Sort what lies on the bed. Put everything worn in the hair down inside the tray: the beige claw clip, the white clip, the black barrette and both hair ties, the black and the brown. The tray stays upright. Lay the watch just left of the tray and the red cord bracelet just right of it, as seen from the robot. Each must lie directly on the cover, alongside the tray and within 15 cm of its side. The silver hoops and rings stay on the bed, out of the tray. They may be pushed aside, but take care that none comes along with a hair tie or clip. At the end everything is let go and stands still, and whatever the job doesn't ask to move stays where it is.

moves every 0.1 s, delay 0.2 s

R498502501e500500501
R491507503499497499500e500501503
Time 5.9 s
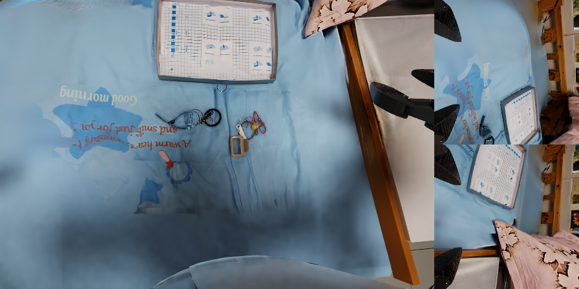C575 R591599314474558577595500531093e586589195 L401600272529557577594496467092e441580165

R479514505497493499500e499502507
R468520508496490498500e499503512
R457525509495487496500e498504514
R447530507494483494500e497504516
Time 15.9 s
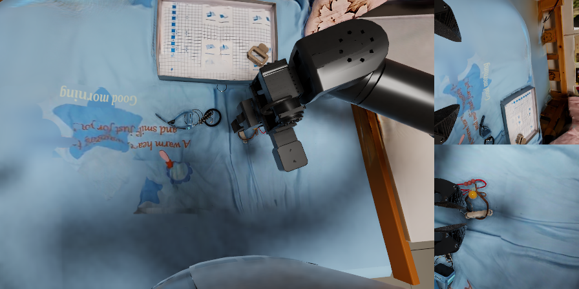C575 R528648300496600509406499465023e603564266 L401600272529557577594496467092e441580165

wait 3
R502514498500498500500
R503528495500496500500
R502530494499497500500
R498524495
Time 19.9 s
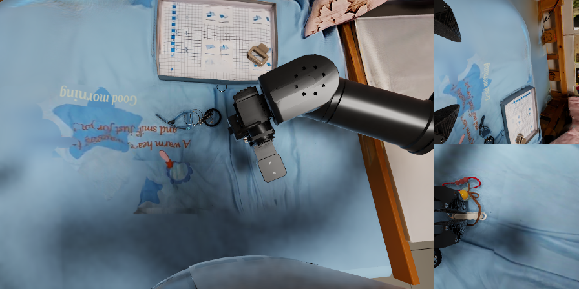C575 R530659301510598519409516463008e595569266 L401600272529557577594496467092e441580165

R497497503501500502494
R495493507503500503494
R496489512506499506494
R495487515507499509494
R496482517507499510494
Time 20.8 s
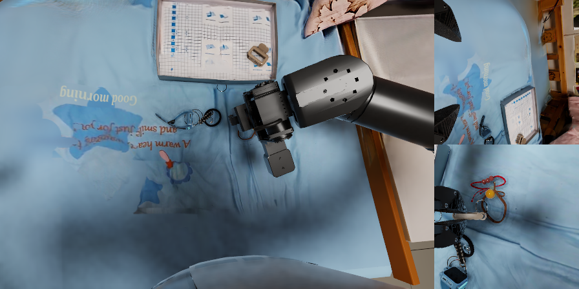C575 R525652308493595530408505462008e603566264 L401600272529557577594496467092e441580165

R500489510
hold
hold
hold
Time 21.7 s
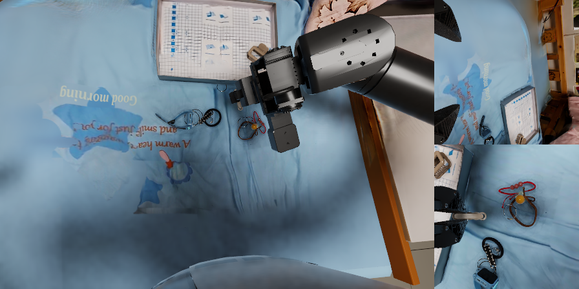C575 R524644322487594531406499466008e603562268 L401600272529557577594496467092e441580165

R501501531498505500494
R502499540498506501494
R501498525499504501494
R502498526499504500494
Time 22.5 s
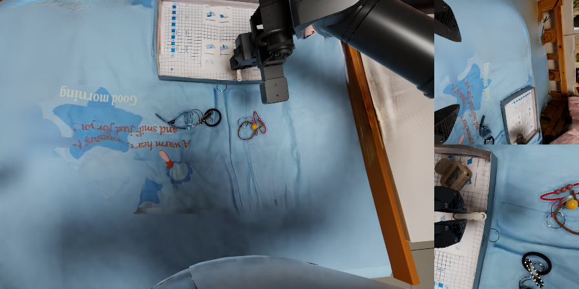C575 R525645344490596527402496479008e589557278 L401600272529557577594496467092e441580165

R501516526499503500494
R502518529499503499494
R502513518
R503510507
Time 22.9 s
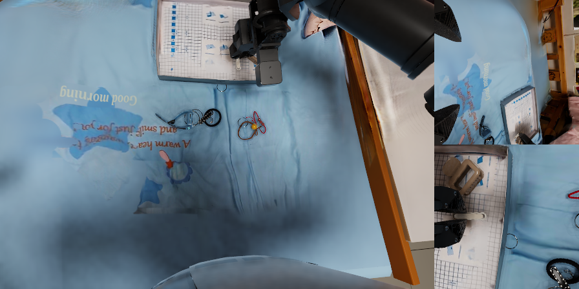C575 R525649355490596526402495483008e578553282 L401600272529557577594496467092e441580165

R502506501500500500516
R500501501500500500516
R499500501500500500513
R500500501500500500505
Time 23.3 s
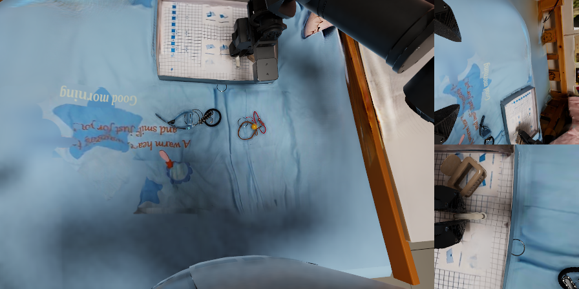C575 R526653358492596526401496484014e571552284 L401600272529557577594496467092e441580165

hold
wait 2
R501483496
R502467491
R504464482
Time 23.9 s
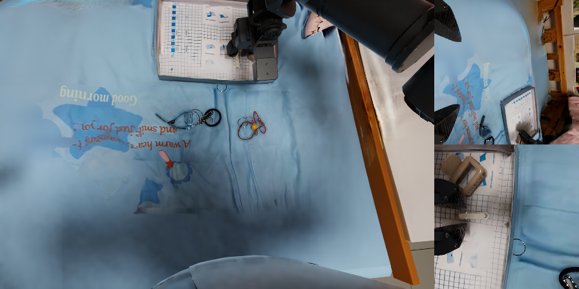C575 R526652357492596526401496484022e573552283 L401600272529557577594496467092e441580165

R505471472
R503487479
R500497493
hold
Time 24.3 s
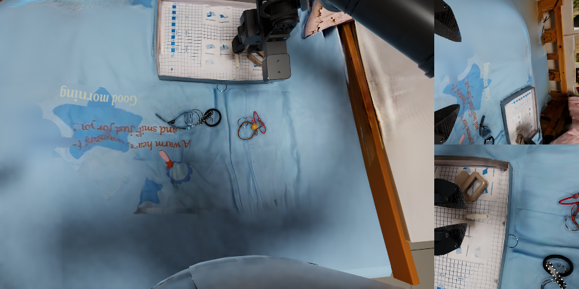C575 R527639350492596526401496484022e586553281 L401600272529557577594496467092e441580165

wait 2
R502503491498499500500e504501498
R506509467495494497500e513503494
R514516437490488494500e523504490
R519520413486483493500e530505486
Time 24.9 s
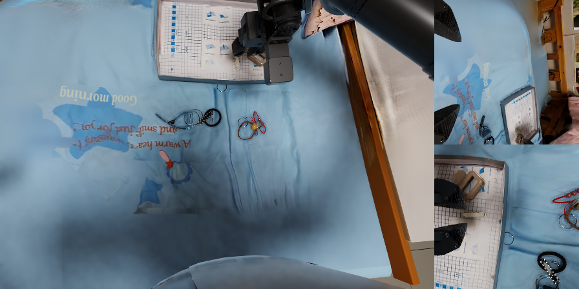C575 R527639347492597524402496482022e589553280 L401600272529557577594496467092e441580165

R524518406485482493500e531504484
R523513414487483494500e527503485
R516507441491489496500e518501490
R507503473496495498500e507500496
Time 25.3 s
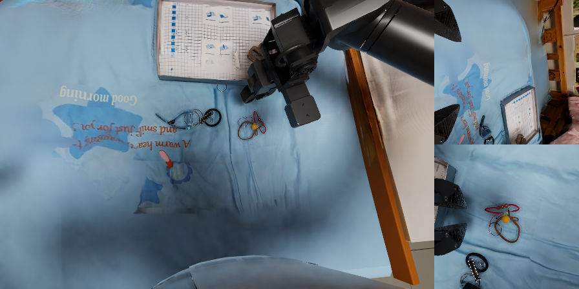C575 R534644318496600507407499464022e598555276 L401600272529557577594496467092e441580165

R503501494
R502501499
hold
hold
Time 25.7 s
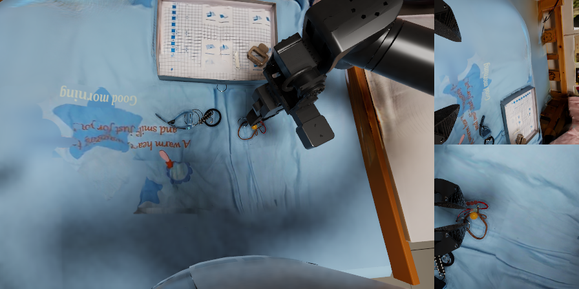C575 R537646304499600499411499455022e603555273 L401600272529557577594496467092e441580165

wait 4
R500514500
R499528500
R498530496
R498524496
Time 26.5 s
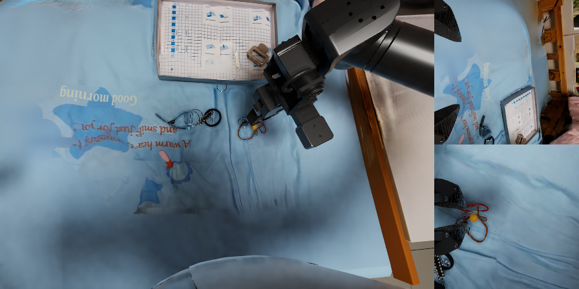C575 R538650305500600500411500455022e602556273 L401600272529557577594496467092e441580165

R498513498500500500479
R498505498500500500479
R497500499500500500486
R498500499499500500487
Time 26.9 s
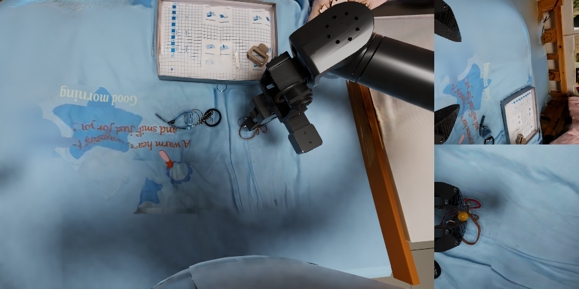C575 R538657304500600500411500455015e600559272 L401600272529557577594496467092e441580165

R498500499499500500487
R498500499500500500487
R500495496501501501490
R502490493502502502490
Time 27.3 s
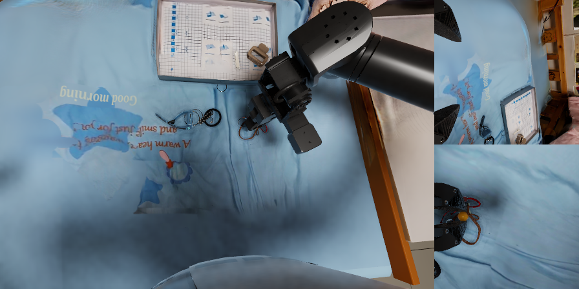C575 R538657304500600499411500455014e600559272 L401600272529557577594496467092e441580165

R499478503505504503490
R492468513508505504490
R484464528510506505490
R483465538510507505490
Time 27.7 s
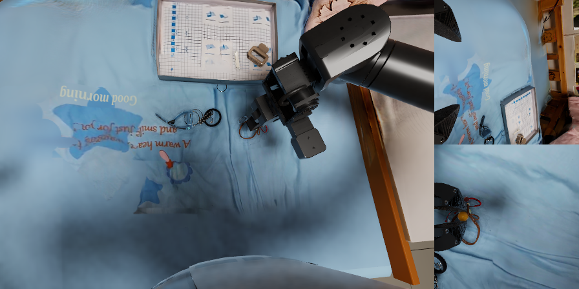C575 R538653303498600503409500458014e604558270 L401600272529557577594496467092e441580165

R489477527506504503490
R495490511
hold
hold
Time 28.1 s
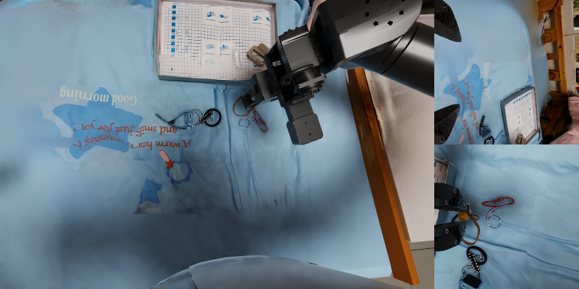C575 R533641314493599515406499465014e606556271 L401600272529557577594496467092e441580165

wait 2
R493500514501503502490
R487501528502505502490
R485500536503506502490
R489499525503504502490
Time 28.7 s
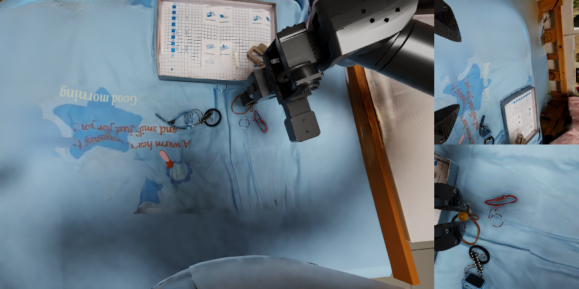C575 R531641317492598516406498466014e604556272 L401600272529557577594496467092e441580165

R491500525503505502490
R488501530502506502490
R484500536503506503490
R489499526502504502490
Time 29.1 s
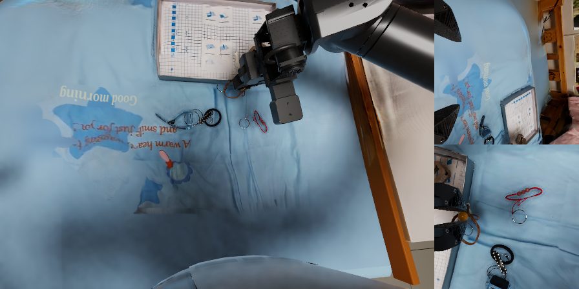C575 R526642328491598520404497473014e597556275 L401600272529557577594496467092e441580165

R491500524502504501490
R487500530503505502490
R484500535503506503490
R491500524502505502490
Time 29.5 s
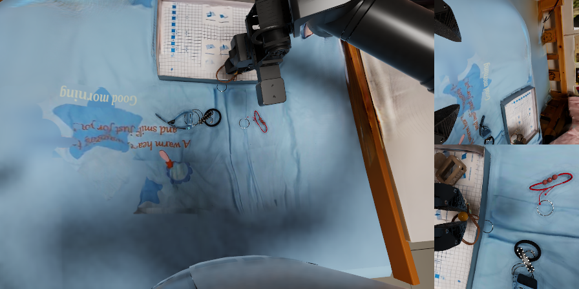C575 R521642339489597523402494479014e589555279 L401600272529557577594496467092e441580165

R494508523502504501490
R493516526501503501490
R492519530501504500490
R497515519
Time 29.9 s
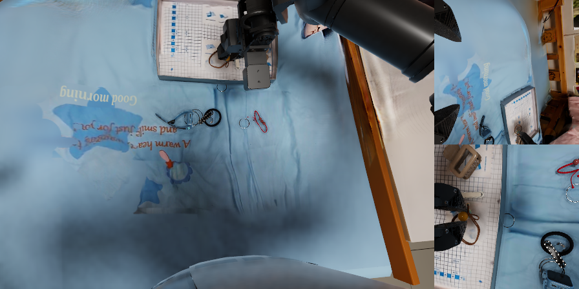C575 R517643349488596527402492484014e582554281 L401600272529557577594496467092e441580165

R501512506
R503507501500500500516
R501504500500500500516
R501502499500500500514
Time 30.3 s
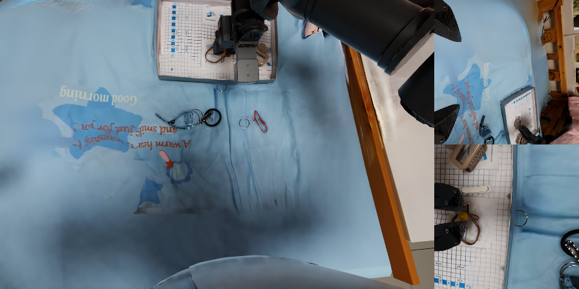C575 R514650356488595528401492487015e570552283 L401600272529557577594496467092e441580165

R501501499500500500506
R501502499
R503502500
R502502500
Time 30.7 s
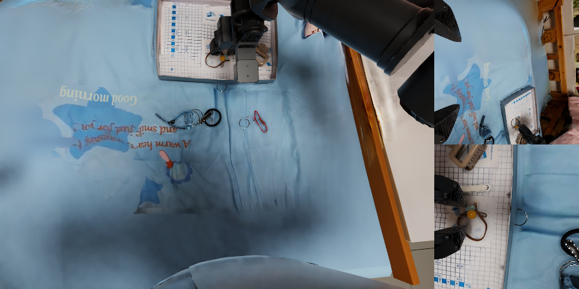C575 R514650356488595528401491487029e570553283 L401600272529557577594496467092e441580165

hold
R500484495
R498468491
R492463483501500501490
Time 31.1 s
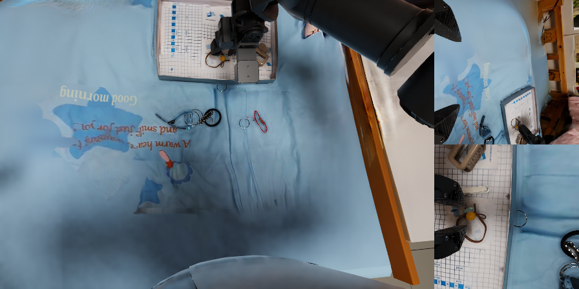C575 R515649356489595528401492488029e571553283 L401600272529557577594496467092e441580165

R489468473501499501490
R491484479500499501492
R495494493
hold
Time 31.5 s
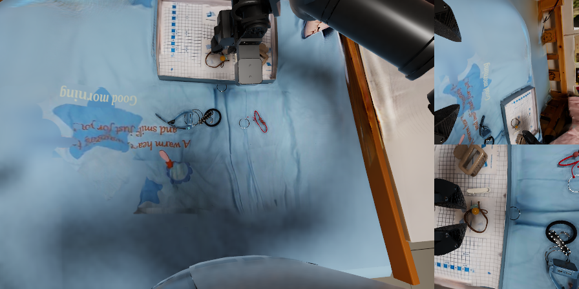C575 R513637348489595529401493488021e581554282 L401600272529557577594496467092e441580165

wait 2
R498500500e500500500
R496501500500502501500e499502499
R493503499501506501500e498505497
R490506497501509501500e496509495
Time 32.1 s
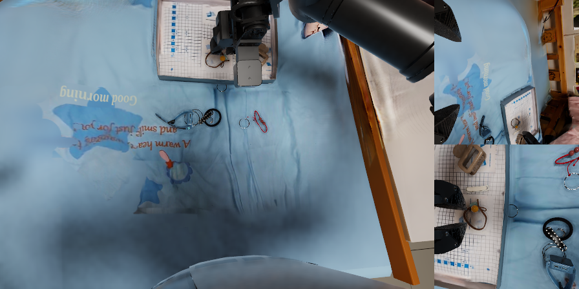C575 R513637348489595529401492488020e582554281 L401600272529557577594496467092e441580165

R487509492500510502500e494512494
R487510489500513502500e494514492
R487511486499515502500e493515491
R487512481498516502500e491516490
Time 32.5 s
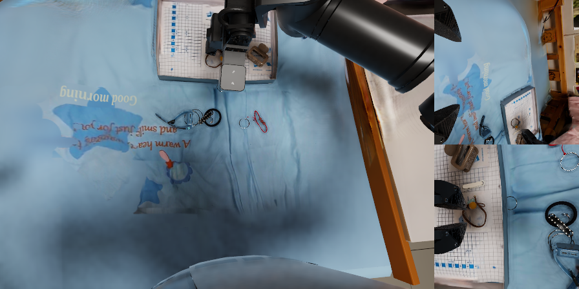C575 R510639348492594532401490503020e580558279 L401600272529557577594496467092e441580165

R489513476496518501500e491517489
R490514470495518501500e491517488
R491514466494518502500e492517487
R494514462492519502500e493517487
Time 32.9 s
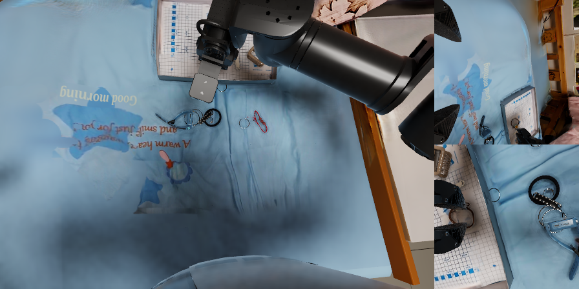C575 R506643341498595531405489530020e578564275 L401600272529557577594496467092e441580165

R494513459491518501500e492515487
R493511459491516501500e492514488
R494510459491515501500e493513488
R495509463492513501500e495511489
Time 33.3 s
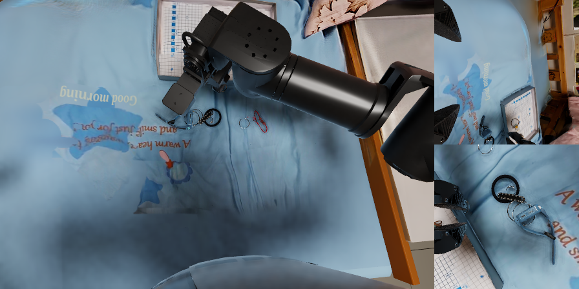C575 R505647327504598520418492556020e575570270 L401600272529557577594496467092e441580165

R495507468493510501500e495509491
R496504475494507501500e496506493
R496502484496504500500e497504496
R497501493e498501499
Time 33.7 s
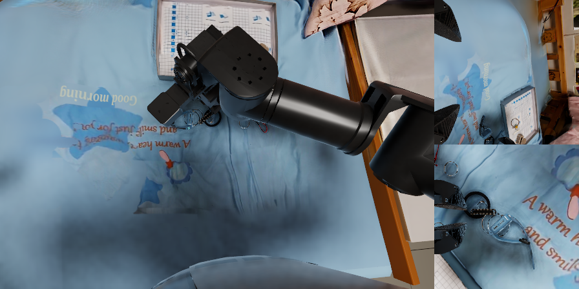C575 R504650314506599508429498571020e573574267 L401600272529557577594496467092e441580165

R498500499
hold
hold
hold
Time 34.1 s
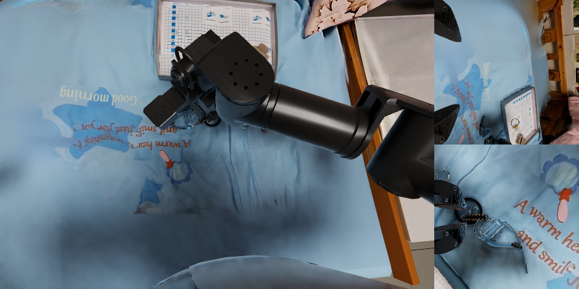C575 R504651310506600505431500573020e572575266 L401600272529557577594496467092e441580165

R499514500
R498529499
R500532495
R501525496
R500513498500500500481e499498502
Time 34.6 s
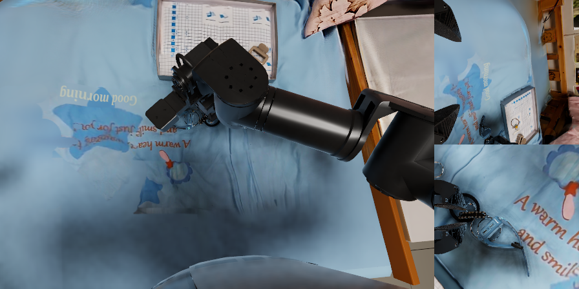C575 R503657311506600506431499573020e571576265 L401600272529557577594496467092e441580165

R499505498500500500481e501497503
R500499501500499500488
R501500501500500500489
R501500501500500500489
